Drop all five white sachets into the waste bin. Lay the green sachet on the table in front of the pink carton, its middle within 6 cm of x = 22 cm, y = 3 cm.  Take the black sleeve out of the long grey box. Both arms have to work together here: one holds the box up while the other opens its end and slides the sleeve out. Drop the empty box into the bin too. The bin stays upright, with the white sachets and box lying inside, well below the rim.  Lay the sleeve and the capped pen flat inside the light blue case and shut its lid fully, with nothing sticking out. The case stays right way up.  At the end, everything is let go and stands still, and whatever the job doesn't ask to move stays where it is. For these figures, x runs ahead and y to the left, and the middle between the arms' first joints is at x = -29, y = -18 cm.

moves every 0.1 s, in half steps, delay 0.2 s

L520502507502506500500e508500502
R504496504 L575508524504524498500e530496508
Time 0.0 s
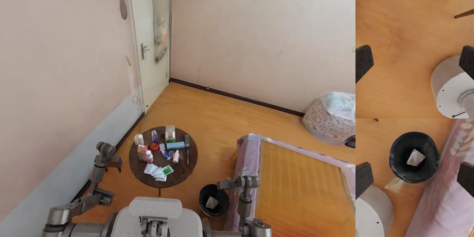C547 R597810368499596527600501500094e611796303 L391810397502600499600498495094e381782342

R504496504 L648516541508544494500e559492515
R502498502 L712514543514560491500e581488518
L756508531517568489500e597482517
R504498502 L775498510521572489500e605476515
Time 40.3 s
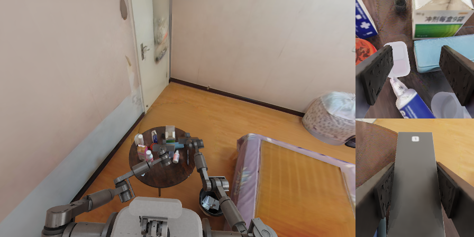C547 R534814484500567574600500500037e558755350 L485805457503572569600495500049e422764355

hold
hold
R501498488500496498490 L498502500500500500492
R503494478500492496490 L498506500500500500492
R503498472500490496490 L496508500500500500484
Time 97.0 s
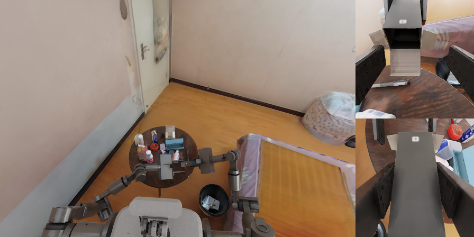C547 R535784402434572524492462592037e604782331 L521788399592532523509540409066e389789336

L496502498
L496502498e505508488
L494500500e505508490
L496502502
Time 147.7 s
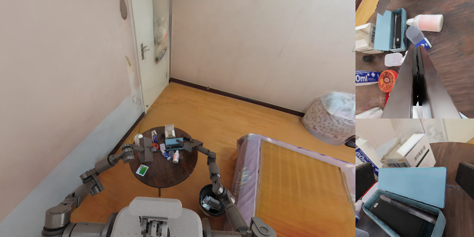C547 R517806473427525563567544560091e574765347 L474782424555574539514538408000e371761362

R496500506
R496498504
R494500504
R494500506
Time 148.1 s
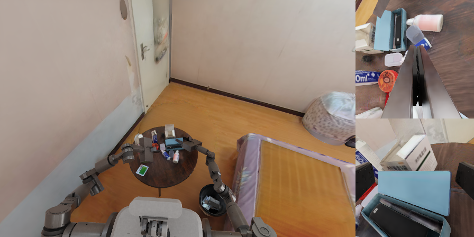C547 R516806474427524563566545559091e576762349 L474782424555574539514538408000e371761362

R496500506
R496500504
R496500504
R498500504
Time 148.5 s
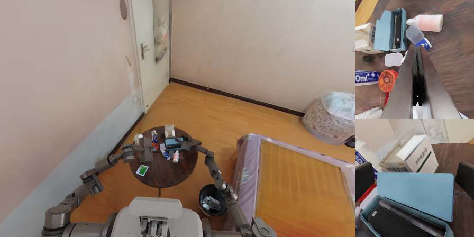C547 R515806475427524563566545559091e578760351 L474782424555574539514538408000e371761362

R498498504
R498500504
R498500504
R498500504
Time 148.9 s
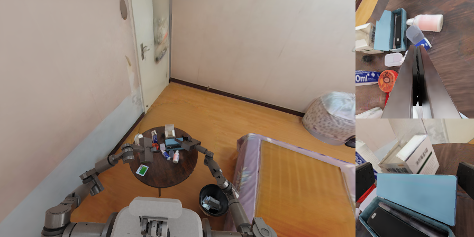C547 R514806476427524563566545559091e581757353 L474782424555574539514538408000e371761362

R496500504
R496500504
R496500504
R496500504
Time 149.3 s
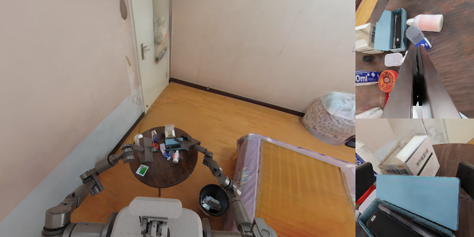C547 R513806476427524564567546559091e582755354 L474782424555574539514538408000e371761362

R496500504
hold
hold
hold
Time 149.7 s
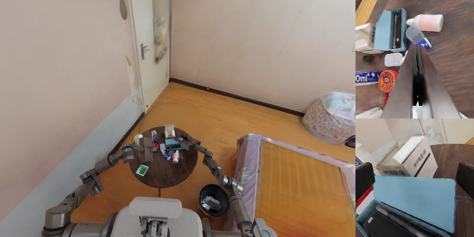C547 R513807477428525564567545558091e581753356 L474782424555574539514538408000e371761362

hold
hold
hold
Re502506496
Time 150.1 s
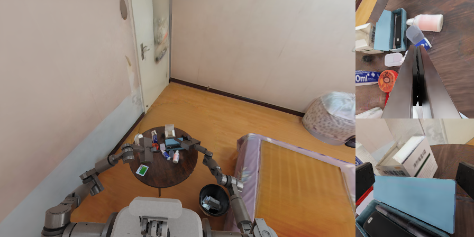C547 R513807477427525564567545559091e580752356 L474782424555574539514538408000e371761362

Re504508496
Re504508496
Re504508494
Re504508494
